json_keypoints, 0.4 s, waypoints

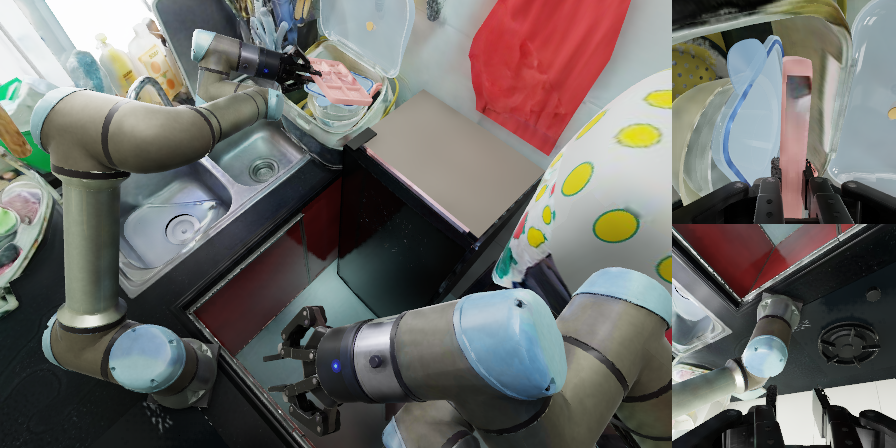R -43 26 460, -1 67 -74, -96 -21 -17, 32. L 763 53 232, 21 -89 -41, 30 -34 89, 17. Camera -107 -45 970, 48 2 -88, 6 -100 1
{"right": {"points": [-41.1, -54.5, 549.1, -17.8, 31.1, 464.3, -67.7, 20.2, 455.4]}, "left": {"points": [737.3, 159.6, 280.2, 768.4, 46.8, 248.0, 757.4, 59.1, 215.1]}}

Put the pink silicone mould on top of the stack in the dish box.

{"right": {"points": [-41.4, -54.7, 549.1, -18.1, 31.0, 464.4, -67.6, 20.2, 455.6]}, "left": {"points": [737.6, 159.6, 279.3, 772.2, 42.9, 257.4, 754.3, 63.0, 203.8]}}
